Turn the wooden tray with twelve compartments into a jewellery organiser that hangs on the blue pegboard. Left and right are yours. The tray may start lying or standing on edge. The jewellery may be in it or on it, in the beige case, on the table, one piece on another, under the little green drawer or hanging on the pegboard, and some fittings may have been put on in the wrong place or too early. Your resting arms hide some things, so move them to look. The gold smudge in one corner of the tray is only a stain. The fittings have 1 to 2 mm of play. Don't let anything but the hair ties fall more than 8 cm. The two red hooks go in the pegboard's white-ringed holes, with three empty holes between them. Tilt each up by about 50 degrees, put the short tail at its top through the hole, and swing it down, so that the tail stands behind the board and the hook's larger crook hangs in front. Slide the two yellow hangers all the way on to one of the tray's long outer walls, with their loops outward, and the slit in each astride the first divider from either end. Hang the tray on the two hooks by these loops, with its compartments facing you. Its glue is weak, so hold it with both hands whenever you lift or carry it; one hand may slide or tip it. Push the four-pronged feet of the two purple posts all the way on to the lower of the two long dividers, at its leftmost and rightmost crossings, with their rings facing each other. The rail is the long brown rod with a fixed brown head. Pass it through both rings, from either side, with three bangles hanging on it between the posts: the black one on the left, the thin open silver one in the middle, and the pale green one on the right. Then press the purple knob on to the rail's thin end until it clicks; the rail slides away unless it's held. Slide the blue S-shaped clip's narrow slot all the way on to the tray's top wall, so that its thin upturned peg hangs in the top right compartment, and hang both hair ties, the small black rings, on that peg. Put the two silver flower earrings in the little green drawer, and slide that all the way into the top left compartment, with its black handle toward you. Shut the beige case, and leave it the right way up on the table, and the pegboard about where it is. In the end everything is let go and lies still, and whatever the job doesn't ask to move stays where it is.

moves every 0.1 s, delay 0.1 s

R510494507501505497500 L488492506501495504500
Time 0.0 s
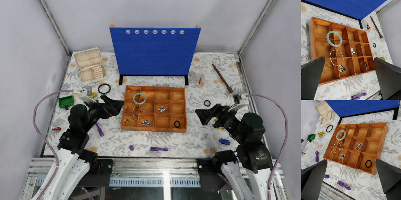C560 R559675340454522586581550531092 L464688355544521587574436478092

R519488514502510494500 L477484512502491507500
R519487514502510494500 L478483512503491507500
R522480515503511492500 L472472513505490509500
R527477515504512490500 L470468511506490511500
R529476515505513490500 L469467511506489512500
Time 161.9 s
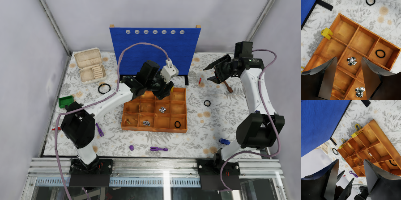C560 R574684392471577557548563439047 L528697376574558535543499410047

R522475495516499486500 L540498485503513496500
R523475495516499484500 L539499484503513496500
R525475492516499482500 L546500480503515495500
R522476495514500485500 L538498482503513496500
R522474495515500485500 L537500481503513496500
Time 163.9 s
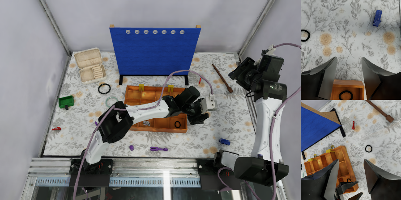C560 R596667374505558581584541466047 L572717346584555497497499400047

R522474489511504482500 L528505469501512495500
R522474489511504481500 L527507469501512495500
R525475486511504479500 L531508466502513495500
R527472481511505477500 L531511464501513495500
R526470480511505477500 L528511467501512495500
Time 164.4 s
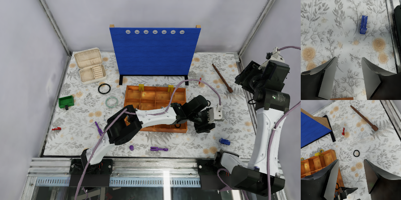C560 R602663368515551585590528467047 L580724335583554488487499401047

R524470482511505478500 L523508473501510495500
R520476488509505482500 L517501483501507495500
R518479491508505484500 L513494489501505495500
R517480493507505486500 L510490492501505495500
R516480492507505487500 L510489493501504495500
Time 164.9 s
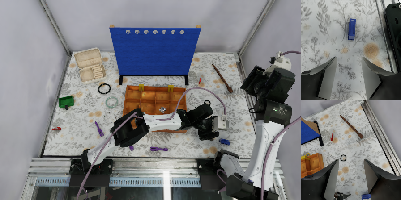C560 R606659362524543587594513467047 L584729330583554484482498402047

R516479492508505488500 L509490492501504496500
R514479492508505488500 L508491492501504496500
R514480493508505489500 L508491492501504496500
R513480494507505489500 L508492492501504497500
R513480494507505490500 L507492492501504497500
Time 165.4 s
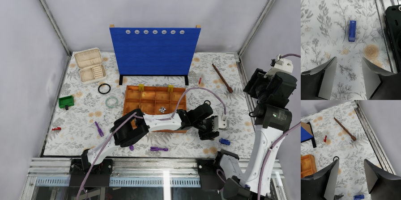C560 R609657359529539587594505466047 L584728331583553484482499402047

R512481496507504492500 L507492492501504497500
R510482498507504493500 L506494492501504497500
R509484500507504495500 L506494492501504497500
R506485501507503495500 L506494492500504497500
R507484501507503496500 L506494492500504497500
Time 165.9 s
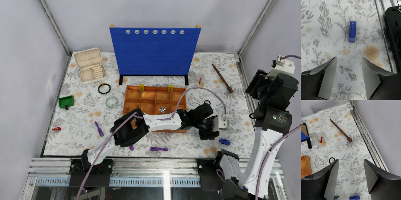C560 R610657358531538587594502465047 L585728331584552484482499402047

R506484501507503496500 L506494492500504497500
R506483500507503496500 L506494492500504497500
R506483501507503496500 L506494492500504497500
R506483501507503496500 L506494492501504498500
R506483501507503496500 L505495494501503498500
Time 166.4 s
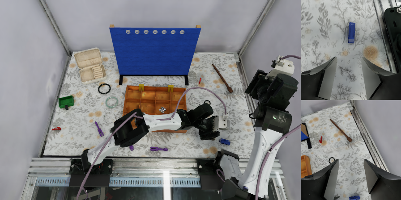C560 R610657358531538587594502465047 L585727330584551482480499402047

R506482501507503496500 L503498496
R506483501507503496500 L501501498
R505484500506503496500
R505485500506503496500
R505486499505503497500
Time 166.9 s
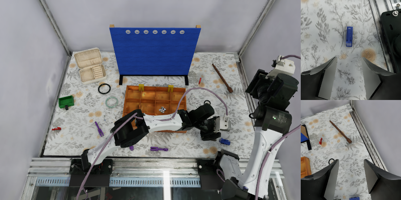C560 R611656358533536587593502464047 L586726329584550481478500402047

R505486499505503497500
R504487500505502497500
R504487500505502497500
R504487500505502497500
R503487500505502497500
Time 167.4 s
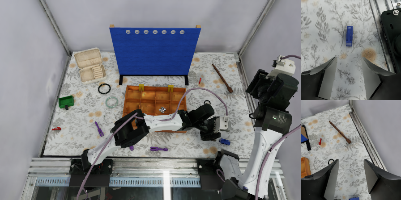C560 R611656358533536587593502464047 L586726329584551481478500402047

R503487500505502497500
R504487500505502497500
R504487500505502497500
R504487500505502497500
R503487500505502497500
R503487500505502497500 L506505499500501500500
R504487500505502497500 L513512498500502500500
R504487500505502497500 L518518497
R504487500505502497500 L516523496499502502500
R503487500505502497500 L512521496499502502500
R503487500505502497500 L508513498
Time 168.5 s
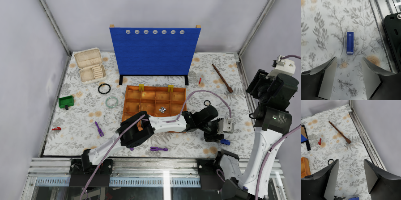C560 R611656358533536587593501464047 L593732328584550479476500403047

R503487500505502497500 L505509499
R504487500505502497500 L504508498
R504487500505502497500 L504509498
R503488500505502498500 L503512497
R503490500504501498500 L502513497499499503500
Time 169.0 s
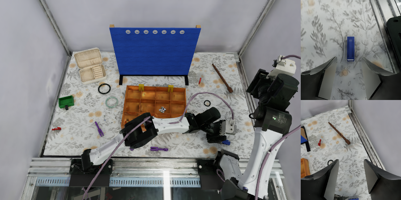C560 R611655358534535587593501464047 L596734327585549478474501403047

R503491500504501498500 L502512498499499503500
R502491500504501498500 L502509499499499503500
R502492500503501498500 L500507501499499503500
R502493500503501499500 L497506501499498503500
R502493500503501499500 L495506501499498504500
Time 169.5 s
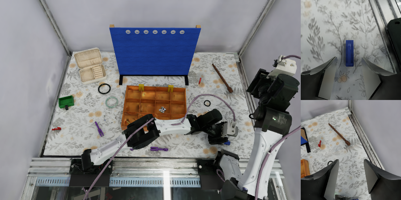C560 R611654358534534588593501464047 L598736326585548477474501404047

R502493500503501499500 L495507501499498504500
R502493500503501499500 L495507501499498504500
R502493500503501499500 L495507501499498504500
R502493500503501499500 L495507501499498504500
R502493500503501499500 L495507501499498504500
R502494500 L495506501499498503500
R501495500 L497505502
R501497500 L498504502
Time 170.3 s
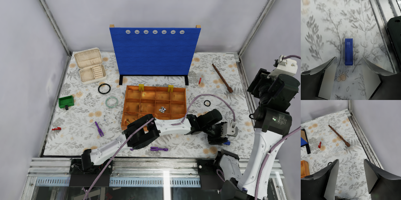C560 R612653358535532588593501463047 L597736326584550477474500404047

L498503502
L498503502
L498503502
L498503502
L498503502
L498503502
L498503502
L498503501
L498503501
L498503501
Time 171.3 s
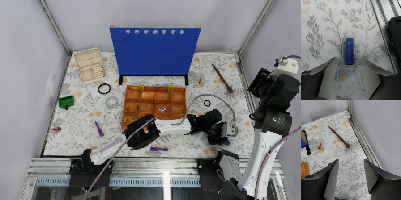C560 R612653358535531588593501463047 L597737327584550478474501403047

L498503500
L498503500
L498503500
L498503500
L498503500499499501460
L498503500499500501460
L498503500500500501465
L498503500500500501489
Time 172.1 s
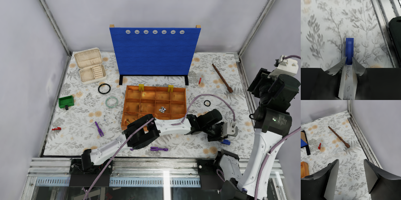C560 R612653358535531588593501463047 L597737327584550478475500403011

L498502500500500501490
L498502500500500501490
L498502500
L498502500
L498502500
L498503500
L498502500
L498502500
L498502500
L498502500
L498502500
L498502500
L498502500
L498502500
L498502499
L498502499
L498502500
L498502499
L498502499
L498502499
L498502499
L498502500
L498502499
L498502499
L498502500
L498502500
L498502500
L498493499
L498483500
R491501506498495503482 L494470507499498500490
R482503512496490505482 L491458514499496498490
R476504516495487507487 L490448519499495496490
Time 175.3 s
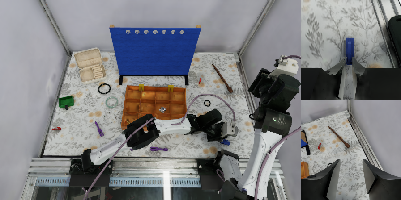C560 R612653358535531588593501463030 L596736326582553478475499403011

R469503517494484509500 L490438524500494492490
R466504516493483510500 L491429533501492488490
R472502509495487508500 L496435529501493488490
R471502507495486508500 L496434529502493487490
R476500502497489507500 L501444521502495488490
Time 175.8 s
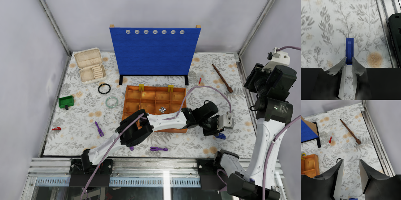C560 R605656365519541589597507476029 L590726334584552483482497402011

R471497504496487508500 L495444523502494487490
R467499507495486509500 L492438527502493486490
R463501509494484510500 L488430533502492484490
R470502505495487508500 L496431530504493483490
R478501501496491506500 L503436522504495483490
